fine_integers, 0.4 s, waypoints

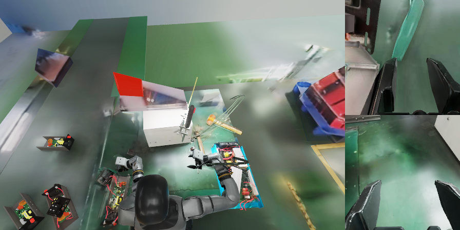R 257 -172 177, 20 78 -59, 97 -26 -1, 60. L 309 300 29, -2 82 -57, 100 -3 -6, 31. Camera -89 -60 1074, 62 -3 -78, -8 -100 -2
25680,-17170,17745,-18993,-14445,-9572,5979,30886,29956,2933,-16756,-15796,-8084,3098

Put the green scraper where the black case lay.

25664,-17144,17721,-18988,-14452,-9574,6110,29804,32525,699,-16794,-15781,-8074,3004
